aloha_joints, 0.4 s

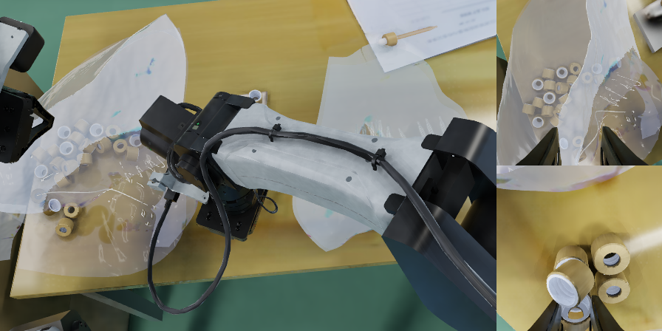R joints 57 114 81 -59 0 -15, 199 52 35, -1 -2 -100, 95 -32 0, 20. L joints 18 67 69 -68 18 35, 258 279 210, 45 -18 -87, -35 -94 1, 29. Camera 0 1 700, 38 6 -92, 3 -100 -5
[0.313, 1.176, 1.198, -1.186, 0.310, 0.603, 0.30, 0.995, 1.986, 1.420, -1.024, 0.007, -0.256, 0.21]

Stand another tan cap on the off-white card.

[0.313, 1.176, 1.198, -1.186, 0.310, 0.602, 0.29, 0.990, 1.938, 1.443, -1.091, 0.007, -0.261, 0.14]
